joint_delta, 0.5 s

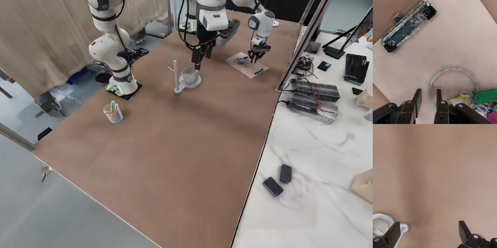R joints -6 16 1 -72 0 84 -2, 613 -584 453, -7 1 -100, -4 -100 0, 88. L joints -17 68 -16 -49 17 115 33, 723 207 34, -1 0 -100, -89 -45 1, 25. Camera 859 -1144 868, -30 51 -81, 87 49 -2

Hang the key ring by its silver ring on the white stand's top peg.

L493527502528503501499501
